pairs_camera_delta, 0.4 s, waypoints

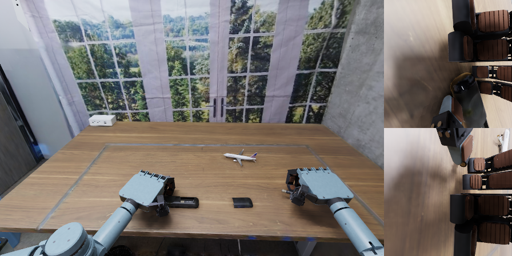R 348 222 634, -14 77 63, -38 54 -75, 6, tips -70 -84 96, -71 -104 107, -44 -102 97, -14 -82 62, 5 -92 53. L -93 253 627, 12 84 53, 2 -54 84, 39, tips -72 78 104, -80 134 114, -53 134 110, -12 82 61, 8 92 52. Base. Camera 526, 0 -88 -47

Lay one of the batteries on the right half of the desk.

R: position x=+11 y=+9 z=+6 rotation rx=+0.0 ry=+1.0 rz=-0.3 grip=-1 thumb thumb_x=+0 thumb_y=+0 thumb_z=-1 index index_x=+0 index_y=-1 index_z=+0 middle middle_x=+0 middle_y=+0 middle_z=+0 | L: position x=+0 y=+0 z=+0 rotation rx=+0.0 ry=-0.1 rz=-0.1 grip=-34 thumb thumb_x=+0 thumb_y=+0 thumb_z=+0 index index_x=+0 index_y=-1 index_z=+0 middle middle_x=+0 middle_y=-1 middle_z=+0 ring ring_x=+0 ring_y=+0 ring_z=+0 little little_x=+0 little_y=+0 little_z=+0 | base forward=+0 left=+0 turn_left=+0.0
